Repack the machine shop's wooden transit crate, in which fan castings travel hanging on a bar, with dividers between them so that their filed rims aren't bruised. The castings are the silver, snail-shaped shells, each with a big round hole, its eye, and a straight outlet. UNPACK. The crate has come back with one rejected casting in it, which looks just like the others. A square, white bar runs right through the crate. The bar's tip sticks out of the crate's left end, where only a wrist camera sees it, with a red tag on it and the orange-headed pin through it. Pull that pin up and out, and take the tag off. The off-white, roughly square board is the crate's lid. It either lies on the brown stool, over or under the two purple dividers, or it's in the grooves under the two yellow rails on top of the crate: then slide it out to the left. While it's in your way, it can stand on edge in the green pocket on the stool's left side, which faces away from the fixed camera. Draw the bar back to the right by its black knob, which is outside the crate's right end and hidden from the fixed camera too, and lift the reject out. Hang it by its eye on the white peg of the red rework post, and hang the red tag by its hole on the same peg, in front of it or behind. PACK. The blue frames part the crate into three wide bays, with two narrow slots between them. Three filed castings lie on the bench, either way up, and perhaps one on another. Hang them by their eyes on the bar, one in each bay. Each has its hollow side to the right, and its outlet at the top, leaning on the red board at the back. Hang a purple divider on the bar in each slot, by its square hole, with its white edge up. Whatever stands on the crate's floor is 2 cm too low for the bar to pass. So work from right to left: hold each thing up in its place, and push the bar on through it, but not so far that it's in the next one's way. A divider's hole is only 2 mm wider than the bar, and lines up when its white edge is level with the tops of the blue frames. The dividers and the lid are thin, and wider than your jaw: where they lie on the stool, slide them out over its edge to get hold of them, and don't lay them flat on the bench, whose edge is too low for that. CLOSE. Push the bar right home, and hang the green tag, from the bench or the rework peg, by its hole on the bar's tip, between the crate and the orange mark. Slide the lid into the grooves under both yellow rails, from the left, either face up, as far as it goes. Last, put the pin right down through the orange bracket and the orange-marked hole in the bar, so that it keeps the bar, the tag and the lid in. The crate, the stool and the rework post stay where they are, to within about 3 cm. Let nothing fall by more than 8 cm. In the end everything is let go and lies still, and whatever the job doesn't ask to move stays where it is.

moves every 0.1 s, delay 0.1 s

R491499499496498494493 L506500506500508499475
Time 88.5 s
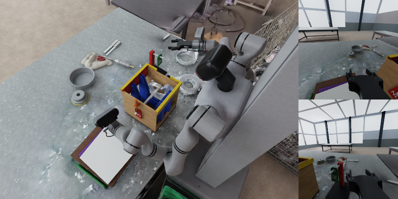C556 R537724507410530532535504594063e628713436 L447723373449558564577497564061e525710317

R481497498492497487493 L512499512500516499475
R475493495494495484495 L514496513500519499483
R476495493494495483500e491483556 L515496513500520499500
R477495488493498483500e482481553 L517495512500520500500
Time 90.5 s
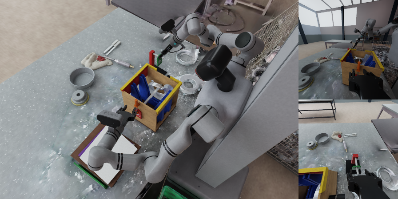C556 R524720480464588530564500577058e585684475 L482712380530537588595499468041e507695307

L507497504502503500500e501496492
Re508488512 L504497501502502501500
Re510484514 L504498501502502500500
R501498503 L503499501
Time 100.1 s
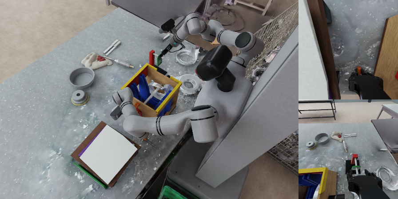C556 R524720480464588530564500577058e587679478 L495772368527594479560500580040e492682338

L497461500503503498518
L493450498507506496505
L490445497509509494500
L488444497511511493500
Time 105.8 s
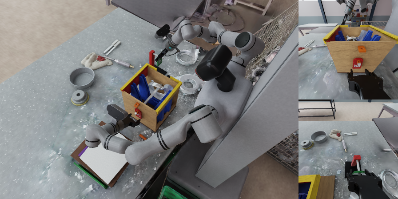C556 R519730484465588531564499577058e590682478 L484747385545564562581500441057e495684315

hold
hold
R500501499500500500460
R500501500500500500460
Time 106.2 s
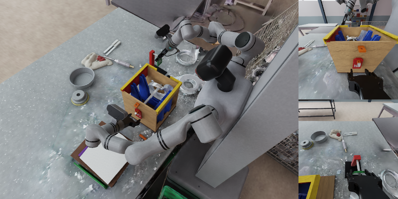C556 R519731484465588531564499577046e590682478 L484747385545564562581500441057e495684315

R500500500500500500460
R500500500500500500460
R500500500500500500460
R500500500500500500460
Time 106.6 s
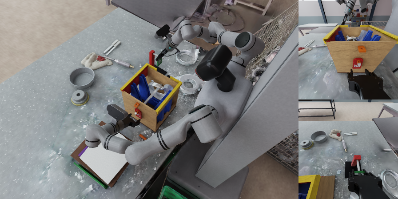C556 R519731484465588531564499577042e590682478 L484747385545564562581500441057e495684315

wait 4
R506498496
R511496491
R518496487
R521496484
R522502482496503500490
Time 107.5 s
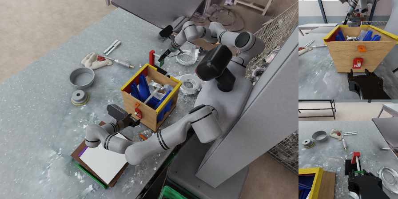C556 R525729479465588531564499577042e592683478 L484747385545564562581500441057e495684315

R521506482493506500490
R518512485489510499490e509501503
R514516488486512498490e511499505
R512515494487513498490
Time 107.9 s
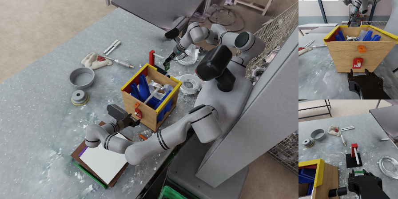C556 R532733473469592522573509567042e595686478 L484747385545564562581500441057e495684315

R511515495487514499490
R510515495486513499490
R510515496486514499490e515504501
R509514499487515499490e515502502
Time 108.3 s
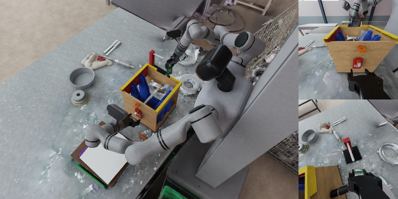C556 R536739471473596510585519548042e600688478 L484747385545564562581500441057e495684315

R508513503488514499490
R507512506487515500490
R507511507487516500490
R507510508488516500490
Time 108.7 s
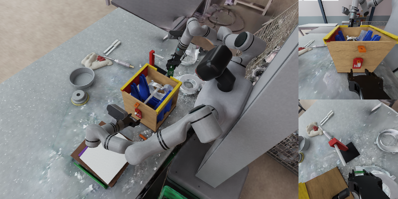C556 R539744473474597498593525525042e605690478 L484747385545564562581500441057e495684315

R505509508488515500490
R505508510488516501490
R504507511488516501490
R505507512488516501490
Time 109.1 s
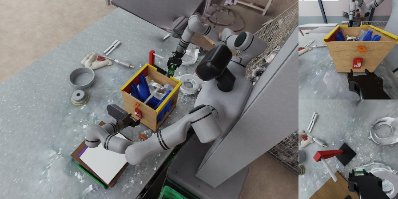C556 R541747478472595488596528499042e609692477 L484747385545564562581500441057e495684315

R504506512489516501490
R505505512489516501490
R505505511489516502490
R507505511489517502490
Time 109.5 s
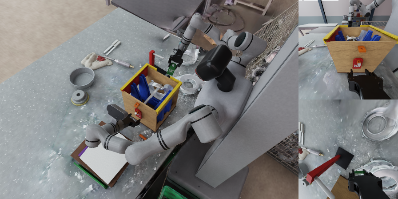C556 R542749483466592480592528473042e613693476 L484747385545564562581500441057e495684315

R507506511489516502490
R507507510489516502490
R508507509489516502490
R509507508489516502490
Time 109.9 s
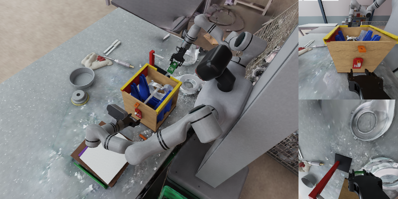C556 R546752488457587475580524446042e618695474 L484747385545564562581500441057e495684315

R509508507489516502490
R510509507489516502490
R511510506489516502490
R511511506488517502490
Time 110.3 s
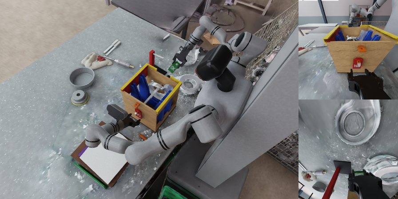C556 R550755490450582473567517428042e621697472 L484747385545564562581500441057e495684315

R512512506488517502490
R513512506489516502490
R513512506489516502490
R509515505491512502490
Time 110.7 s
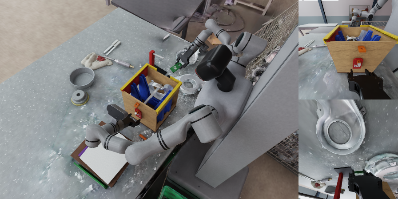C556 R555760493442577473548506413042e625699469 L484747385545564562581500441057e495684315

R506517503494508501490
R503514501496505501490
R502509501498503501490
R500508501
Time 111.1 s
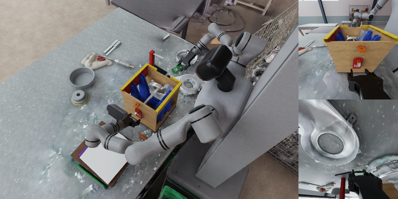C556 R557766494439574473541501409042e625700467 L484747385545564562581500441057e495684315

R499507500
R499507500
R499507500
R499507500
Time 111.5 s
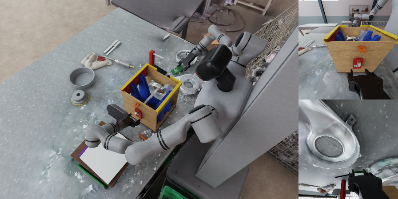C556 R557769494438574473540501409042e625700467 L484747385545564562581500441057e495684315

R499507500
R499505500
hold
hold
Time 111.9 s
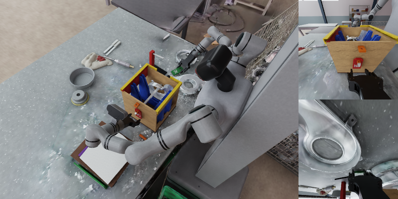C556 R557771494438574473540501409042e624700467 L484747385545564562581500441057e495684316

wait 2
L503505505
L506509508
L507510508
L506509505
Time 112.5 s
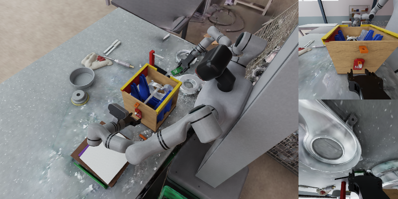C556 R557771494438574473540501409042e624700467 L486749388545564562581501441057e496685316

L505507505
L505506504
L503505502
L503505502
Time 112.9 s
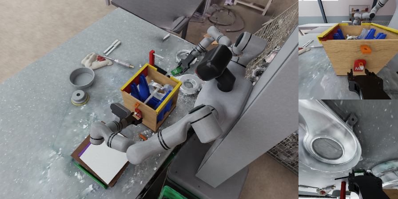C556 R557771494438574473540501409042e624700467 L488751390545564562581501441057e497687317

L503505503
L504506503
L503505502
L502503500
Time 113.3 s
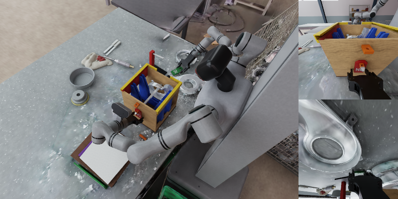C556 R557771494438574473540501409042e624700467 L489753391545564562581501441057e497688317

hold
hold
hold
hold
L500501499500500499460
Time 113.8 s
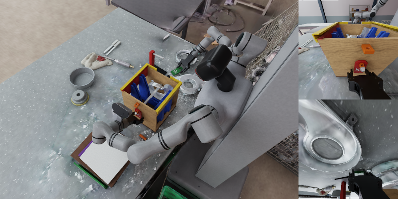C556 R557771494438574473540501409042e624700467 L489753391545564562581500441057e497688318

L500501500500501499460
L501499501500501500460
L501499501500500500460
L500500500500500500460
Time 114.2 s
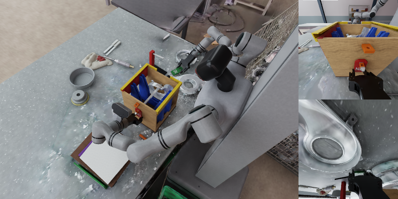C556 R557771494438574473540501409042e624700467 L489753391546564562580500440041e497688318

L499500500500500500460
hold
hold
hold
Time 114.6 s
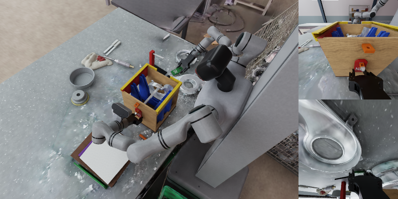C556 R557771494438574473540501409042e624700467 L489753391546564562580500441041e497687318

hold
R500499500500500500516 L497499495
R500499500500500500516 L494499491
R508487503500499500515 L489499486
R516475507501498501500 L487498483
R513481509 L491498489
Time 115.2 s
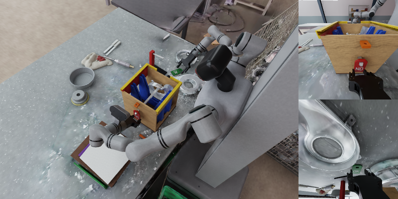C556 R559766495438574472542501409057e625699468 L485753386546564562580500440041e495685319

R501482503504493502500 L490489488
R492476498507487505500 L486481484
R488474499508486506500 L485471486501500500490
R490481498506488505500 L490465493502501500490
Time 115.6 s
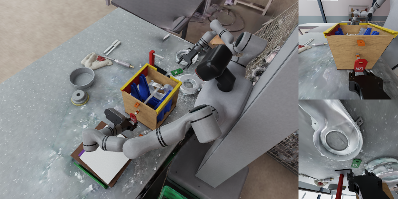C556 R558759495439573470554511416057e626697471 L481747380546564561580499440041e493681319

R489483498506489504500 L492462496
R493489499504494502500 L494477497
R493489498504494503500 L495477499501501501490
R493487497504491504500 L497470501
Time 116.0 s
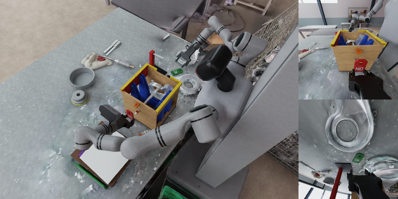C556 R555754494439572467563518424057e624695473 L479736379547563561579500439041e491675317

R490483497505489504500 L495461502
R490482497506489504500 L498463506502501501490
R490483496506489505500 L500464510
R491483496506489505500 L502464513
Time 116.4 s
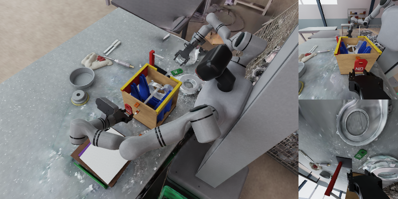C556 R550747492440571463573529439057e621693475 L479719382547562562579501439041e489670315

R491483496506489504500 L505468517
R491483496506489504500 L508471522500501502490
R491484496506489505500 L509474524
R491484495506489505500 L512479528500500501490
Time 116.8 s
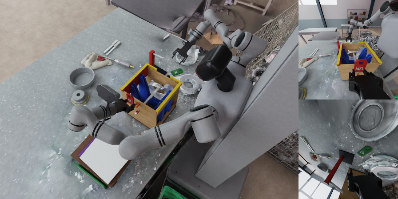C556 R547742490442571460579538452057e619690477 L482709389547563561579501438041e488668316

R491483494505489504500 L515485530499500501490
R491483494505489505500 L516487531
R492484495506489505500 L519492530499500501490
R493485494506489504500 L523498530
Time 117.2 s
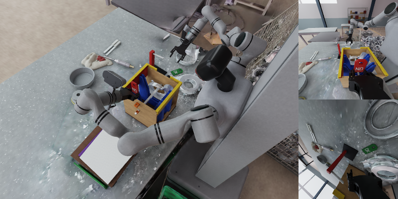C556 R544737487444570456583546468057e616688479 L488704401546565561579500439041e488668319

R493484493506489505500 L524501529499500501490e501513514
R493484493506489505500 L525500527e502514513
R493485493505489504500 L528498526
R492484493505489505500 L529498524500500500490
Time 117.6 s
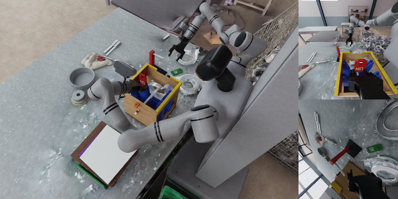C556 R541731484447570453583553485057e613686481 L498704412545566560580500439041e488671324

R496490496503494503500 L517499514
R497491495504494503500 L518497514501500500490
R496488493505491504500 L524495518
R493485492506489505500 L531493521501500500490
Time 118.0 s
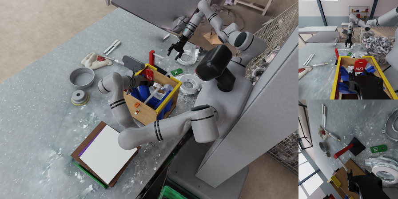C556 R539727482448570451581558498057e611684482 L507703419545566560580499440041e488673326

R496490496503493503500 L517495513
R495488493504491504500 L506498505
R494484489507487505500
R494486492506491504500
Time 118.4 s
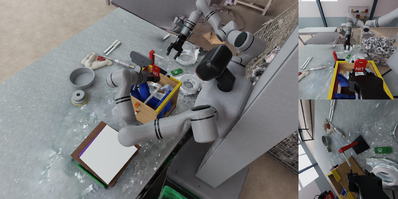C556 R536722479451571449577563514057e608682483 L512702422545566560580500440041e488673329

R496488494505492504500e500491505
R496489492505490504500e499489505
R494486493505490505500
R496491496503494503500
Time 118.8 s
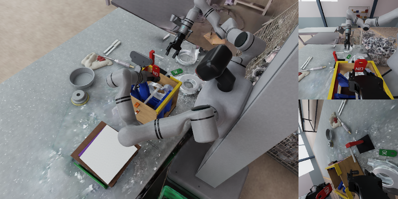C556 R534718475454572448570565528057e607679484 L512702422545566560580500440041e488673329

R498493496502496502500
R499494496503495502500
R498493496503494503500
R498494496503495503500
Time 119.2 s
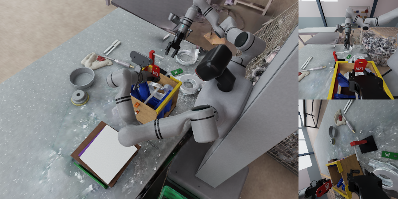C556 R533716474455572447566567536057e605677485 L512702422545566560580500440041e488673329

R498494496502496502500e502493503
R498494495502495502500e502492504
R498493498502496502500
R499496500
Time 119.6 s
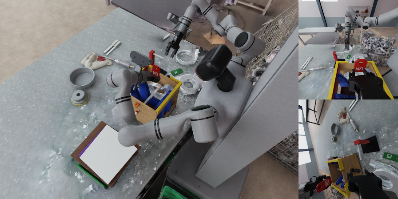C556 R533714472457573447562567541057e605676485 L512702422545566560580500440041e488673329

R500498500
hold
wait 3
R497492494504494503500
R494486488507487506500
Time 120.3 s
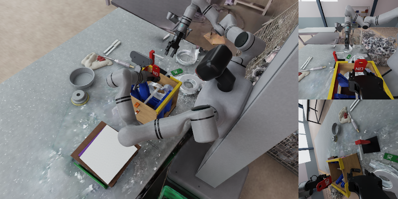C556 R532713471457573447560567544057e604674486 L512702422545566560580500440041e488673329

R492483485508484508500
R492484485508484508500
R492485485509484508500
R492485485509484508500
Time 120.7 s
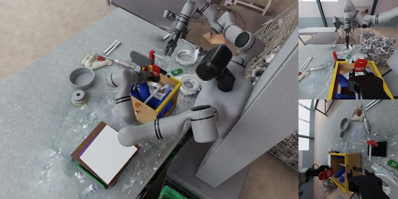C556 R529707465461575446539566564057e600671486 L512702422545566560580500440041e488673329

R493485484508484507500e491484502
R493485484508484507500e491483502
R491484485508484508500
R492485485508484508500
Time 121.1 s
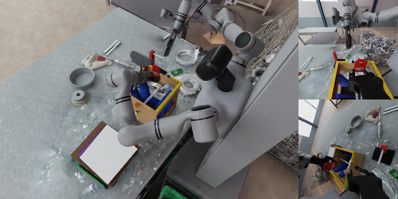C556 R526701459466577447516560578057e595666486 L512702422545566560580500440041e488673329

R493487484508484508500
R493487483508484508500
R493487482508484508500
R493488482508484508500e491485499
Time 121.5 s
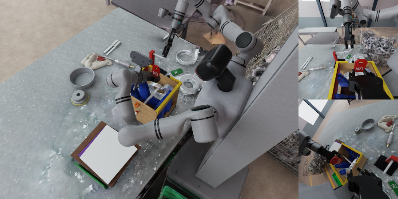C556 R523696453469580449490551585057e590661485 L512702422545566560580500440041e488673329

R493489482508484508500e492484499
R492486483508485509500
R493487482508484509500
R493488482508484508500
